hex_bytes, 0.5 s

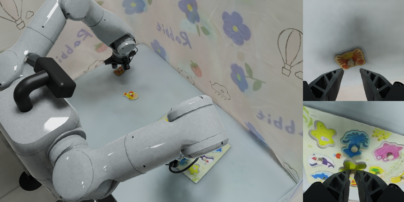R 130 1048 591, 22 89 39, -87 -1 50, 11. L -159 1072 1049, -16 93 32, -90 0 -44, 27. Camera 1112, 0 79 62, 100 0 0

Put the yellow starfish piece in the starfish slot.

97466F7D385A8CD95EFFF800800800800800800A8E
